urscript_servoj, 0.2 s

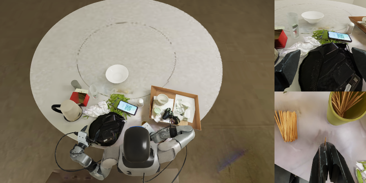R joints -55 -61 87 -46 100 23 -57, 165 -67 35, 34 28 -90, 61 -79 -1, 1. L joints 16 20 76 -37 -20 47 -84, 164 289 176, 90 -35 -24, -35 -93 4, 82. Camera -89 9 1140, 48 -1 -88, -1 -100 0
servoj([-0.9622, -1.0570, 1.5190, -0.7996, 1.7462, 0.3930, -0.9931]) # right
rq_move(251) # right
servoj([0.2821, 0.3504, 1.3180, -0.6543, -0.3503, 0.8182, -1.4679]) # left
rq_move(0) # left

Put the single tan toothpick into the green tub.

servoj([-0.9344, -1.0717, 1.5221, -0.8326, 1.6818, 0.3826, -0.9747]) # right
rq_move(255) # right
